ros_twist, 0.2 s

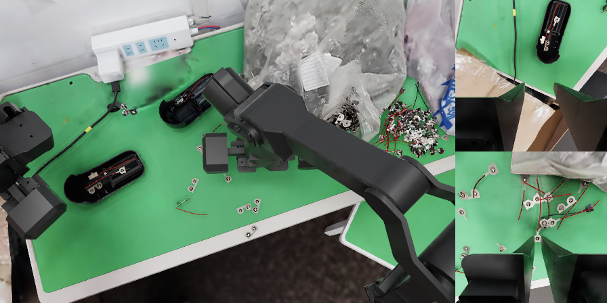R 285 -103 26, 0 0 -100, -28 -96 0, 7. L 339 243 149, 0 1 -100, -89 -46 -1, 39. Camera 141 2 767, 23 -8 -97, -32 -95 0

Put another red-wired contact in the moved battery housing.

right_twist: {linear: {x: 0.086, y: 0.036, z: 0.084}, angular: {x: 0.03, y: -0.01, z: -0.72}}
right_gripper: {position: 0.002}
left_twist: {linear: {x: 0.000, y: 0.000, z: 0.000}, angular: {x: 0.00, y: 0.00, z: 0.00}}
left_gripper: {position: 0.040}
